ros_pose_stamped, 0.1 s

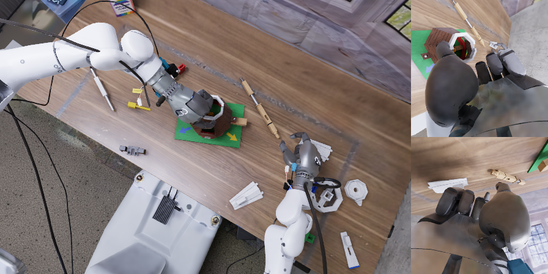R 622 -290 80, 34 52 -78, -84 55 0, 26, tips -36 -149 236, -34 -182 238, -13 -152 139, 9 -147 136, 26 -157 126. L 559 0 192, 60 -27 -75, -41 -91 0, 89, tips -47 109 241, -48 214 240, -12 143 142, 9 141 144, 23 151 131. Camera 318 -134 956, 20 11 -97, 48 -88 0
right_pose: {position: {x: 0.6222, y: -0.2903, z: 0.0802}, orientation: {x: -0.451, y: 0.830, z: 0.155, w: 0.291}}
right_gripper: {position: 0.0262}
right_thumb: {thumb_x: -0.0358, thumb_y: -0.1485, thumb_z: 0.2364}
right_index: {index_x: -0.0340, index_y: -0.1818, index_z: 0.2377}
right_middle: {middle_x: -0.0135, middle_y: -0.1518, middle_z: 0.1391}
right_ring: {ring_x: 0.0087, ring_y: -0.1472, ring_z: 0.1361}
right_little: {little_x: 0.0263, little_y: -0.1570, little_z: 0.1257}
left_pose: {position: {x: 0.5589, y: -0.0003, z: 0.1918}, orientation: {x: 0.914, y: -0.196, z: 0.346, w: 0.076}}
left_gripper: {position: 0.0894}
left_thumb: {thumb_x: -0.0466, thumb_y: 0.1087, thumb_z: 0.2412}
left_index: {index_x: -0.0480, index_y: 0.2143, index_z: 0.2396}
left_middle: {middle_x: -0.0118, middle_y: 0.1435, middle_z: 0.1423}
left_ring: {ring_x: 0.0092, ring_y: 0.1414, ring_z: 0.1438}
left_little: {little_x: 0.0233, little_y: 0.1510, little_z: 0.1314}

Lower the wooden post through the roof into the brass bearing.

right_pose: {position: {x: 0.6283, y: -0.2815, z: 0.0563}, orientation: {x: -0.451, y: 0.829, z: 0.154, w: 0.291}}
right_gripper: {position: 0.0290}
right_thumb: {thumb_x: -0.0358, thumb_y: -0.1487, thumb_z: 0.2363}
right_index: {index_x: -0.0339, index_y: -0.1816, index_z: 0.2376}
left_pose: {position: {x: 0.5586, y: -0.0006, z: 0.1917}, orientation: {x: 0.914, y: -0.196, z: 0.346, w: 0.076}}
left_gripper: {position: 0.0919}
left_thumb: {thumb_x: -0.0466, thumb_y: 0.1089, thumb_z: 0.2413}
left_index: {index_x: -0.0479, index_y: 0.2141, index_z: 0.2397}
